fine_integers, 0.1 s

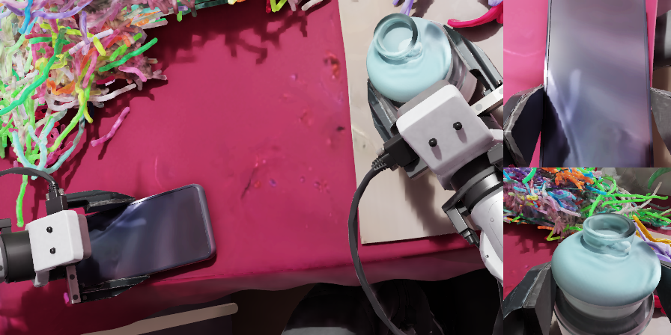R 269 -67 90, 87 46 -20, 47 -88 0, 67. L 149 260 14, 9 -63 -77, -99 -16 2, 77. Camera 128 -212 721, 10 42 -90, -7 -90 -43
26857,-6729,8963,-21530,-5319,-17665,6668,14947,26044,1439,19829,-16717,6962,7711

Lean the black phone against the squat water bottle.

26839,-6617,10353,-21481,-5347,-17729,4822,15228,26059,3321,19835,-16739,7153,6002
